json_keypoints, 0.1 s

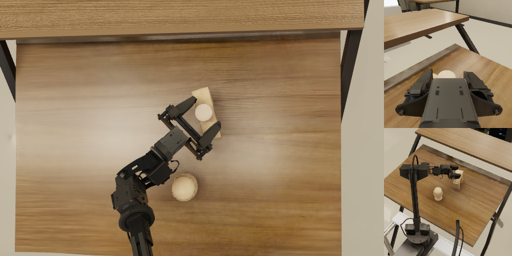R 380 30 106, 65 -71 -27, -73 -68 2, 48. Camera 349 -10 786, 2 8 -100, -2 -100 -8
{"arm": {"points": [301.8, 115.3, 138.4, 404.8, 52.9, 105.8, 355.0, 7.0, 107.0]}}

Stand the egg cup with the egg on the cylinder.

{"arm": {"points": [275.1, 135.8, 162.9, 379.7, 75.2, 131.6, 329.5, 27.8, 131.8]}}
